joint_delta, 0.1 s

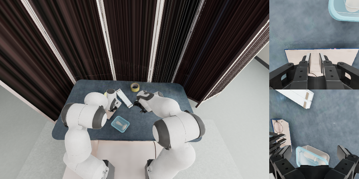R joints 52 -2 -40 -144 57 144 -54, 470 -86 171, 13 55 -83, -42 -73 -55, 85. L joints -27 17 16 -133 0 151 64, 520 166 74, 3 7 -100, -87 50 1, 17. Camera -111 -53 1127, 66 -1 -75, -1 -100 0

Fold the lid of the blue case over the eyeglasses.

R500500500500500500500499 L475504492482502521466500
